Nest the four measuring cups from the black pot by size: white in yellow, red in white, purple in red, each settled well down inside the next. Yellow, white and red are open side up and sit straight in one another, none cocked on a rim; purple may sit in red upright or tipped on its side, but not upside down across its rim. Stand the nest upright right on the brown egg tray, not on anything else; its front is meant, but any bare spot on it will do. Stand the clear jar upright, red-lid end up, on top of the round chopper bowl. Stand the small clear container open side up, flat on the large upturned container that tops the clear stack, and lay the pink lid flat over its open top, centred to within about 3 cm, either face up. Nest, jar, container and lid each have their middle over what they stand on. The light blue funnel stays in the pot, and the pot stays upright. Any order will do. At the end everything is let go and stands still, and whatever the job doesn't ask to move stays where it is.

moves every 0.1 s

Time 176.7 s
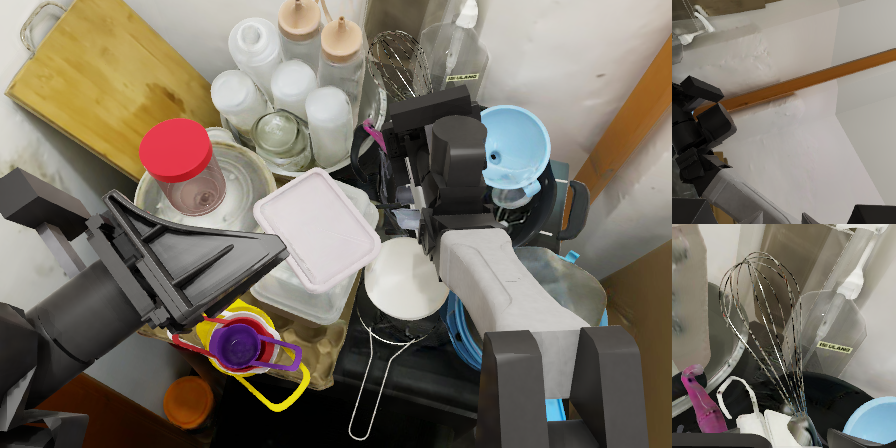C559 R533649375499529596596475509074 L488583295577484561506405468034

R499541497493501504500
R499541497493501503500
R499542496492501503500
R499541496493500502500
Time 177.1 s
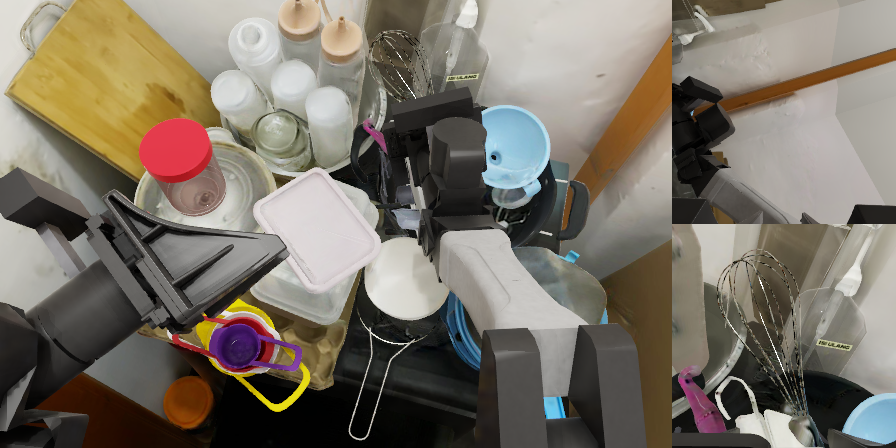C559 R533650375499529596597477508075 L488583295577484561506405468034

R499542496493500502500
R500500500500500500500
hold
hold
hold
hold
hold
R500502500
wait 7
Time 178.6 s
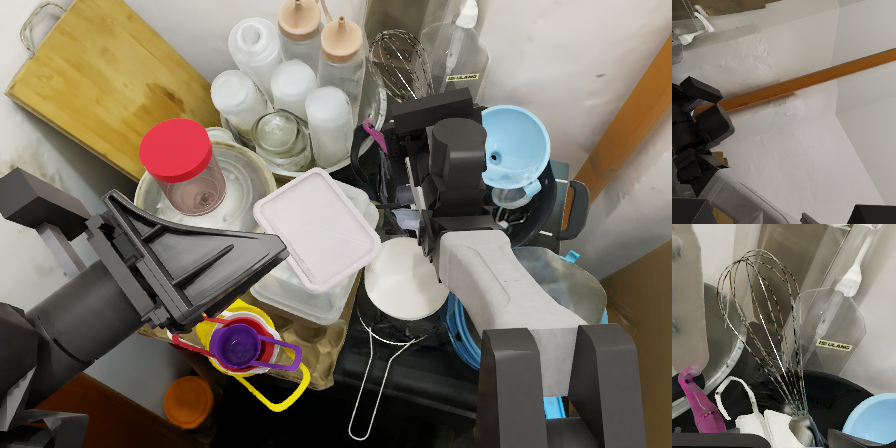C559 R533650375499529596597477508075 L488583295577484561506405468034

hold
R500501500500500500495
R500501500500500500495
R500501500500500500495
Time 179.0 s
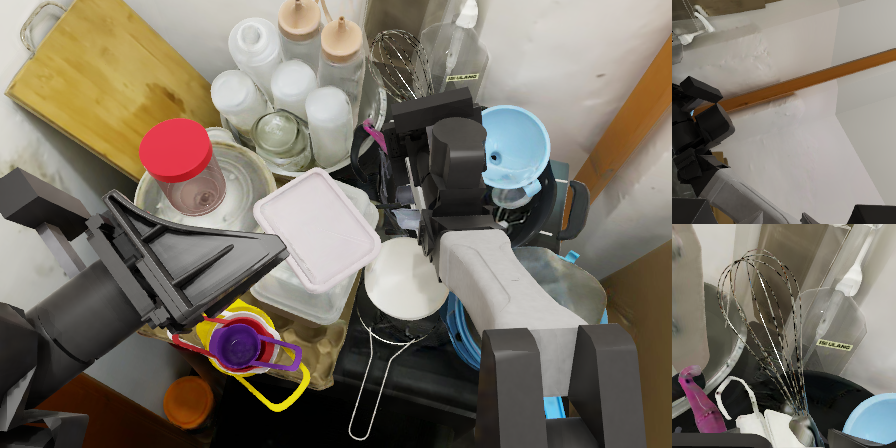C559 R533650375499529596597477508074 L488583295577484561506405468034

R500501500500500500506
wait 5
R500500500
R499499501
R497496502
R496494503
R493492504501499499500
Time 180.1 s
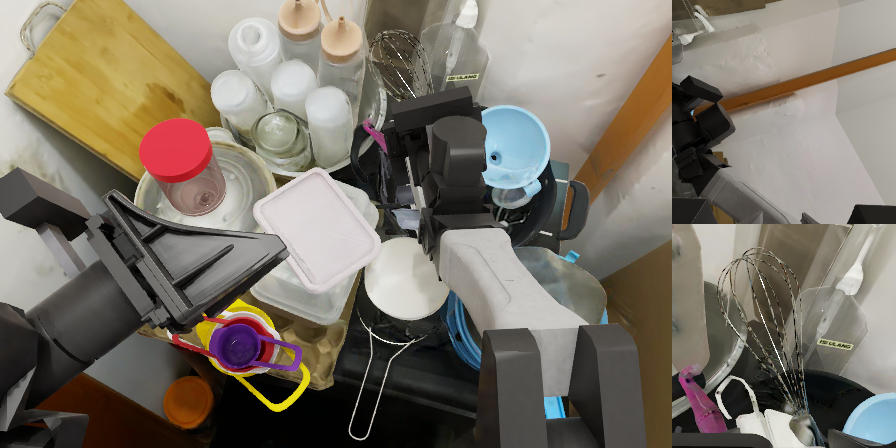C559 R533650375499530595597477508074 L488583295577484561506405468034

R489490505
R488488506502499498500
R488485507503499498500
R485482508504498497500
